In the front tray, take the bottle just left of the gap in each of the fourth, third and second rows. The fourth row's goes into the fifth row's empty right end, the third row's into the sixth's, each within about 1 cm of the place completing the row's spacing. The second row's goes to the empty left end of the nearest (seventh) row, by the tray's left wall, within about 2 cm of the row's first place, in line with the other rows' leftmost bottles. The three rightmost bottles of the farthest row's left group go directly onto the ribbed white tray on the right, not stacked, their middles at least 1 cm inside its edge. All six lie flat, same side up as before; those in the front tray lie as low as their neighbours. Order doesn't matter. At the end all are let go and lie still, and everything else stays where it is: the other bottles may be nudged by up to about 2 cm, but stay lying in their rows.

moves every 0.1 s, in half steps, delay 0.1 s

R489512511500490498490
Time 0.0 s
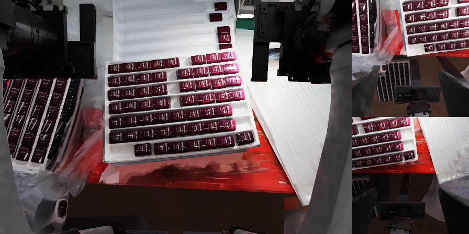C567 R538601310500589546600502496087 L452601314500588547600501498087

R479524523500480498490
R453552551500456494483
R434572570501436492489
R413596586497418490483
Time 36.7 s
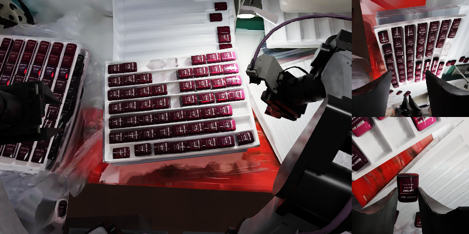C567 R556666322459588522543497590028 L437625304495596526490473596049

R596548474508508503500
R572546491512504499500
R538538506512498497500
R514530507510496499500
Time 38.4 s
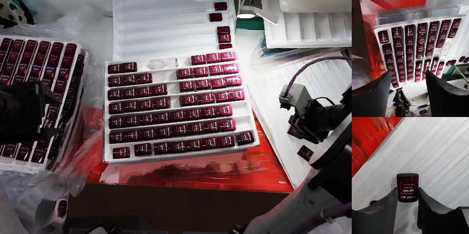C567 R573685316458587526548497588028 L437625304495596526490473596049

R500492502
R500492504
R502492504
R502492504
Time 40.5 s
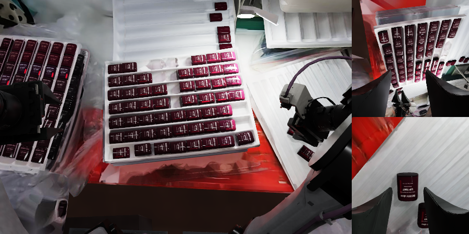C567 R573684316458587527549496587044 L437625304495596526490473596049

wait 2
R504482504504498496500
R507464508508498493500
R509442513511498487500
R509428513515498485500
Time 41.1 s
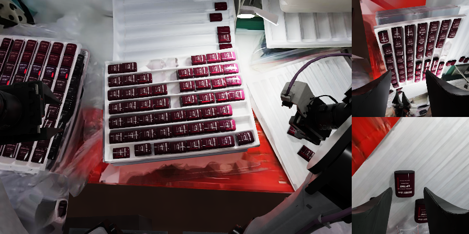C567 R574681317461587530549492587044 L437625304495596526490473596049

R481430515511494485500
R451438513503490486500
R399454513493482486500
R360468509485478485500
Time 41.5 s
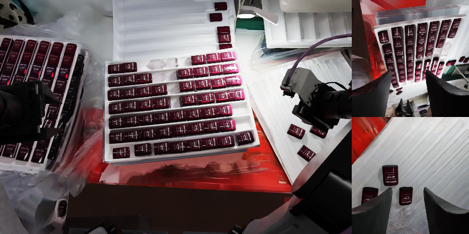C567 R572666322469587538544478587044 L437625304495596526490473596049

R342478506481478481500
R342484504479480479500
R346500498476482477500
R351514494476484475500
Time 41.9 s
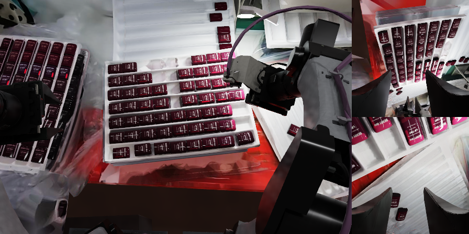C567 R544658328471591529524477594044 L437625304495596526490473596049

R353520494478486471500
R356520497480486469500
R358516505484488469500
R361518517486488469500
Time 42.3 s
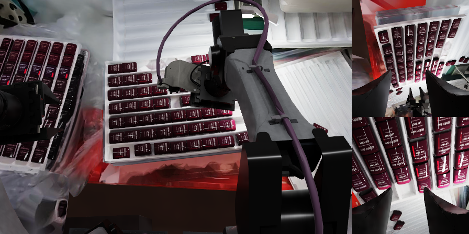C567 R515657328478596517506483598044 L437625304495596526490473596049

R365524517484488467489
R367526519486486467489
R395540519488490471493
R425554517490492475500
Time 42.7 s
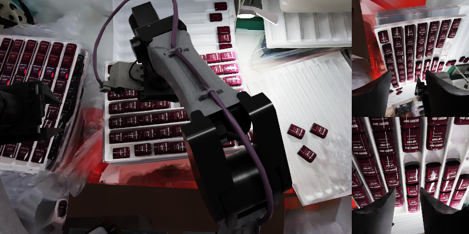C567 R489657330488599509491490599033 L437625304495596526490473596049

R467566510488498477500
R492572507487500479500
R504556504489502483500
R504540500493500486500
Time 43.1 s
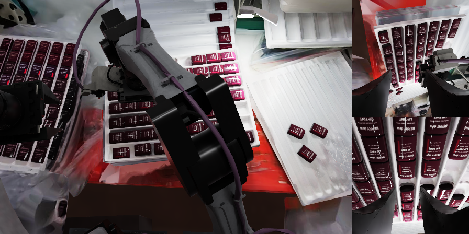C567 R481664332494600504489495599033 L437625304495596526490473596049

R504528500495500490500
R502524500497498490500
R502524500495498490500
R502524500495498490500
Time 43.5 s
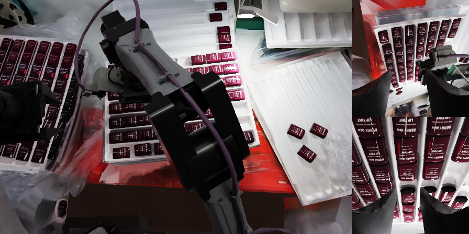C567 R481665332496600503489497599033 L437625304495596526490473596049

R504524498495498492500
R504516498498498494500
R502508498
R502504498
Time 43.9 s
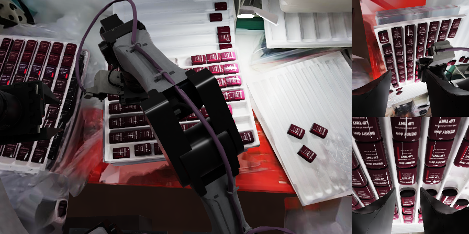C567 R481668333499600502489498599033 L437625304495596526490473596049

R502504498
R502504498
R502504498
R502504498
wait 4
R502502498
R502508496
R504512494496500498500
R504518494494500496500
R502522498
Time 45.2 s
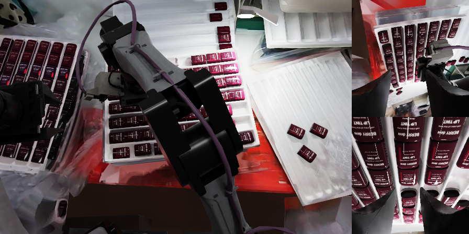C567 R482669332500600501488499599033 L437625304495596526490473596049

R500522502496500498500
R500518500
R500516502
R500514502498500500500
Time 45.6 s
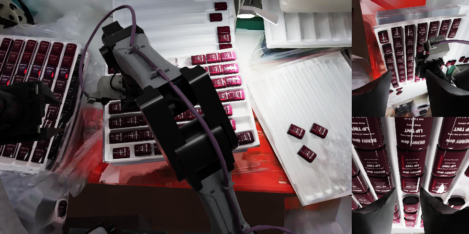C567 R482673331502600497488503599033 L437625304495596526490473596049

R500514502
R498516504
R498514504
R500514504
R500514504
R500514502
R500514502
R500514502
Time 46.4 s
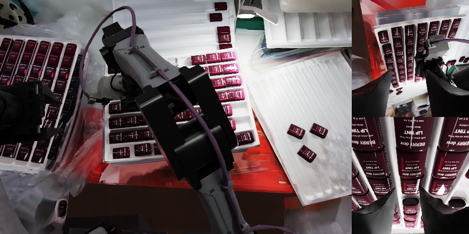C567 R482673331503600498488503599033 L437625304495596526490473596049

R500514500
R500512498
R500512496
R498510494
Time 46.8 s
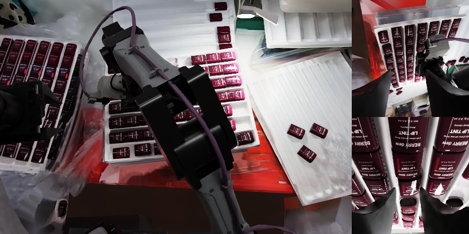C567 R482673332503600499488501599033 L437625304495596526490473596049

R498510494
R498510494
R498510494
R498510494
R498510494
R498510494
R500506496496500500489
R500502500496500500489
R500502498494502500493
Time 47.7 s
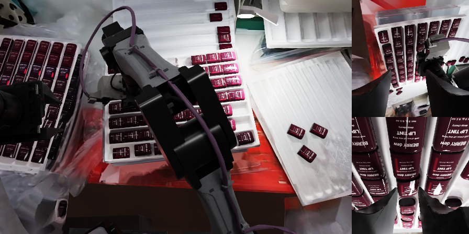C567 R482673333503600499488501599029 L437625304495596526490473596049

R498502498496502500494
R498502498496502502494
R498502498496500502504
hold
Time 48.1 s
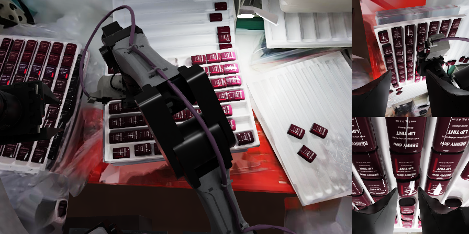C567 R482673333504600499488502599028 L437625304495596526490473596049

hold
R498502498
R498502498
R498502496
hold
R498502496
R498502496
R498502496
R496486500500500504500
R494470502505500508500
R492444507513500511500
R489420511519500515500
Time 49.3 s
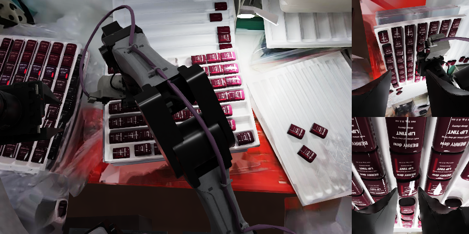C567 R482673333504600498488502599028 L437625304495596526490473596049

R495398512523500517500
R497382516529500520500
R529394512523500517500
R500500500500500500500
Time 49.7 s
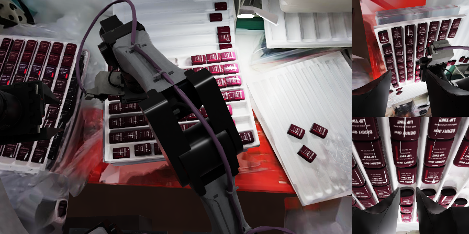C567 R482666333500600504487496599022 L437625304495596526490473596049

R500500500500500500500
R492500499
R492470505508500503500
R492462507510500505500
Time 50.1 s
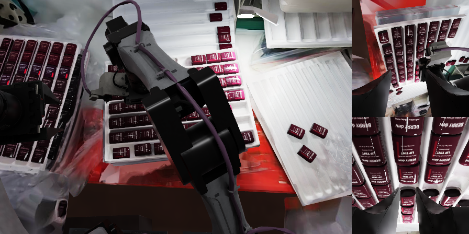C567 R484670333501600501487499599022 L437625304495596526490473596049

R492462507510500505500
R491446509514500507509
R491430511517500509509
R489410509521502513507
R484394505525502514500
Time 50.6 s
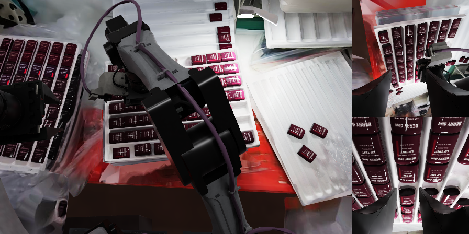C567 R484668333500600502487498599031 L437625304495596526490473596049

R484416499517502511500
R485448491508502505500
R488484493502504502500
R490502499500504500500
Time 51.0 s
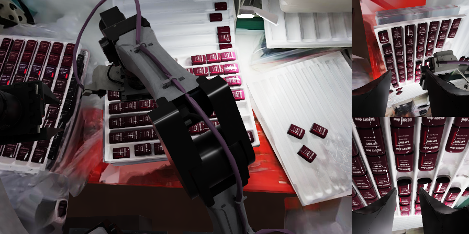C567 R482661333497600508487492599032 L437625304495596526490473596049

R494502498
R496498498
R496490498
R496488500
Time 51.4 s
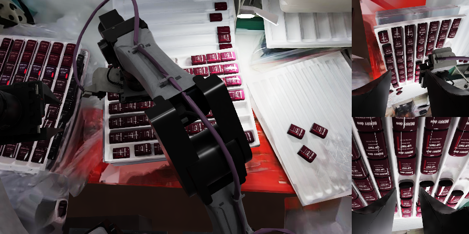C567 R482663333498600506487494599032 L437625304495596526490473596049

R496488500
R494486500
R496488500
R494488504
R496488506
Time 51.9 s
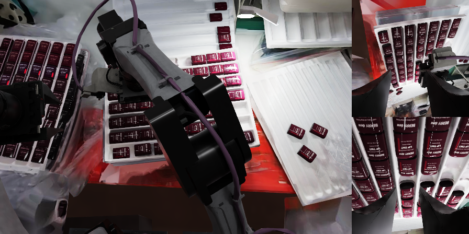C567 R481663332498600506488494599032 L437625304495596526490473596049

R498488506
R498490504
R500492502
R500492502
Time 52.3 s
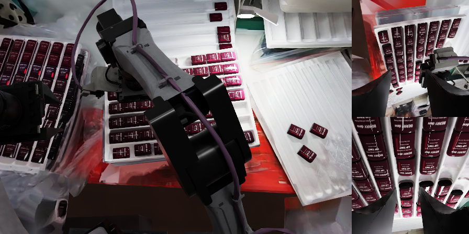C567 R481662333497600507489493599032 L437625304495596526490473596049

R500494502
R500494502
R500494502
R500494500
R500496500
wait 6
R502512498498500500500
R504526496494500498500
R507540491490500497500
R509552489486498495500
R509552487486498495500
R509552489486498495500
R509550487488500495500
R509548487488500495500
R509548487488498495500
R509548489488498495500
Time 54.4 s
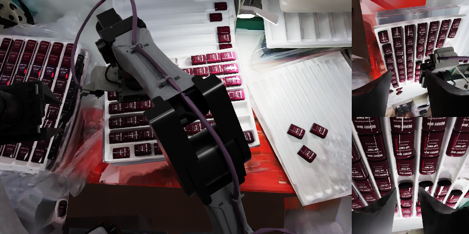C567 R481663333498600507489493599032 L437625304495596526490473596049

R507542489488498495500
R503526492492500499500
R502508496
hold
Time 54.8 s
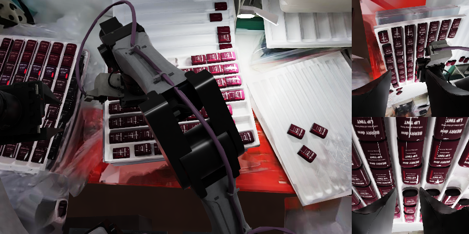C567 R482668331500600501488499599032 L437625304495596526490473596049

hold
hold
hold
hold
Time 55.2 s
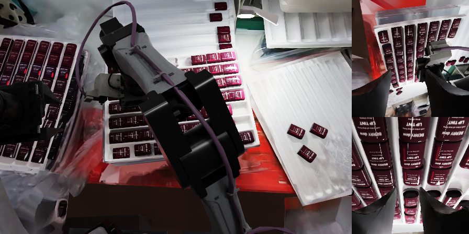C567 R482668331500600501488499599032 L437625304495596526490473596049

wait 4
R500504506
R499508512502500500500
R501514510
R500522506
R500528502496500496500
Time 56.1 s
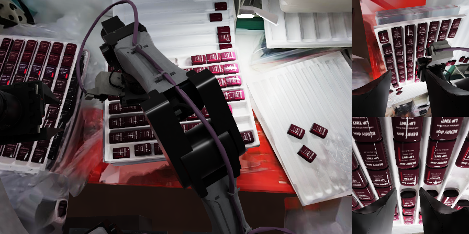C567 R481668333498600503489497599032 L437625304495596526490473596049

R504532496494500494500
R504532496494500494500
R502524498
R502522500
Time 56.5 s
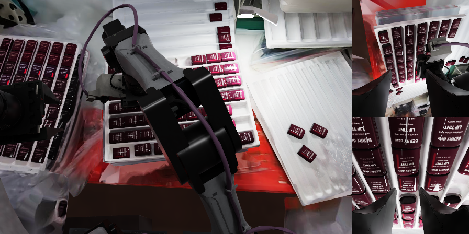C567 R482672333499600501488499599032 L437625304495596526490473596049

R502522498496500496500
R504520496494500496500
R504516496
R502510498
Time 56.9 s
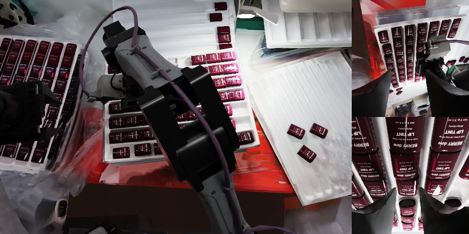C567 R482673333500600500488500599032 L437625304495596526490473596049

R502508498
R502508498
R500506500
hold
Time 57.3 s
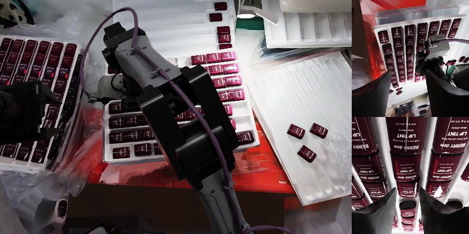C567 R482674332500600500488500599032 L437625304495596526490473596049

R500504502
R498504502
hold
hold
hold
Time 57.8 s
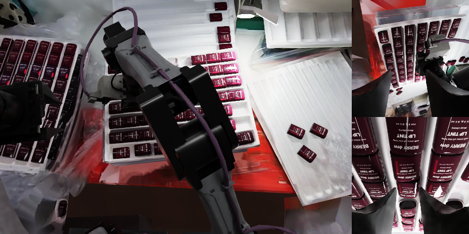C567 R482674332500600499488501599032 L437625304495596526490473596049

hold
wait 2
R500500500500500500490
R500498500500500500490
R500498500500500500493
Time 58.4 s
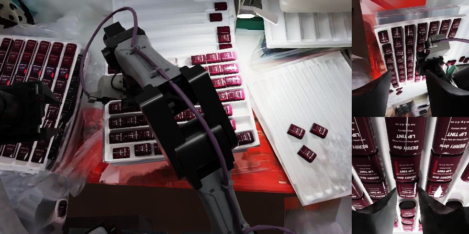C567 R482674333501600499488501599029 L437625304495596526490473596049

R500498500500500500493
R500498500500500500493
hold
R498482502504500502490
R496464506508500503490
R495440510515500509490
R491414515523500513490
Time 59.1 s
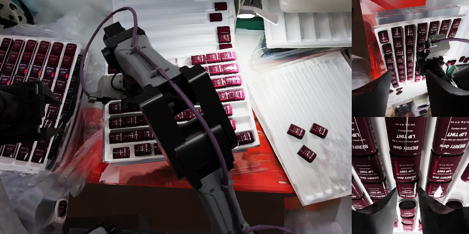C567 R482674333501600499488501599029 L437625304495596526490473596049

R495394516527500516490
R501378518531500518490
R537400508523500513490
R570432497510500505490
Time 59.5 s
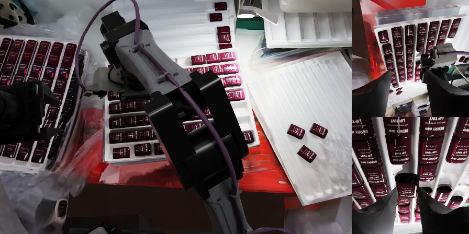C567 R482665335496600507489492599029 L437625304495596526490473596049

R611460485502500500490
R637472477498498496490
R651470474496494496490
R651466476498492496490
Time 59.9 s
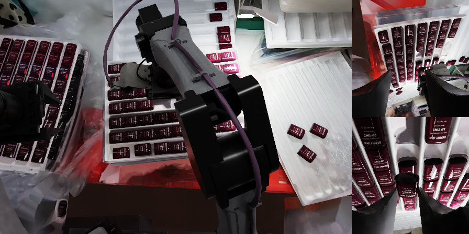C567 R501663333497600504492496600029 L437625304495596526490473596049

R645468476498490498490
R641472475498488496490
R609484481500488496490
R581498485502486496490
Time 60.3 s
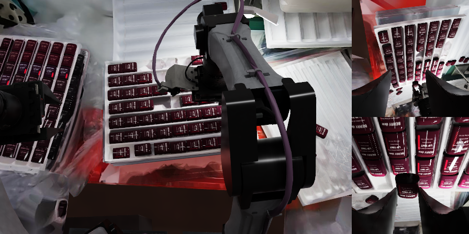C567 R526664330499600497494503600029 L437625304495596526490473596049

R543508489506488498490
R522516493508490497490
R510502497508494497490
R506490496506496496490
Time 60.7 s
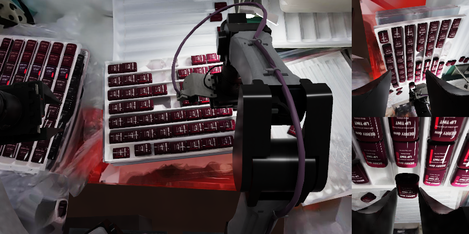C567 R534669328499600495489505599029 L437625304495596526490473596049

R506482498506498496490
R506482498506498496490
R506482498506498498490
R506482498506500498490
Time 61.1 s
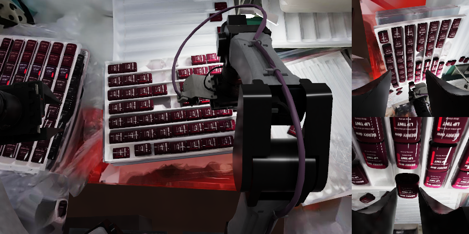C567 R534669328499600495488505599029 L437625304495596526490473596049

R506482500506500498490
R504480502506500498490
R504484502506500498490
R502490502
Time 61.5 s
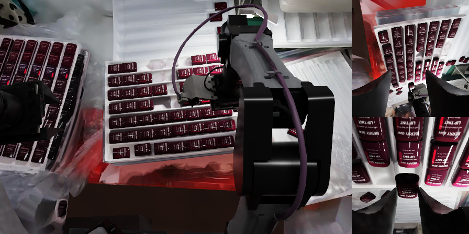C567 R534668327499600497488503599029 L437625304495596526490473596049

hold
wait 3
R504506498
R506510498
R506516498
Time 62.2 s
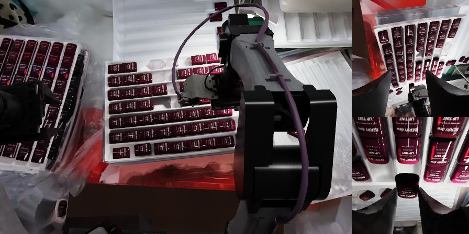C567 R534667327500600498488502599029 L437625304495596526490473596049

R504520498
R500524498
R500528496
R500528496
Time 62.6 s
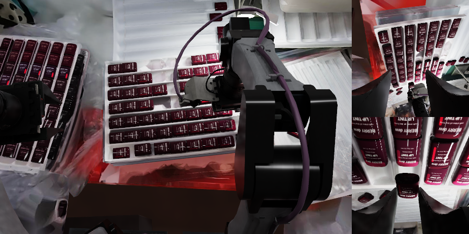C567 R535669328500600499488501599029 L437625304495596526490473596049

R498530494
R496530494
R496530494494500500490
R496528494494500500490
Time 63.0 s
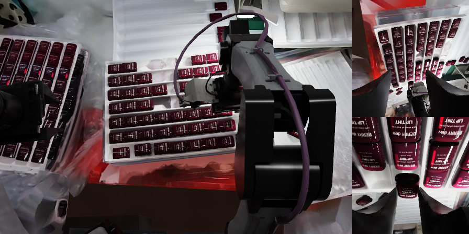C567 R535671328500600501488499599029 L437625304495596526490473596049

R495526492492500501490
R495526490492500501514
R495526492492500501508
R495524492492500501505
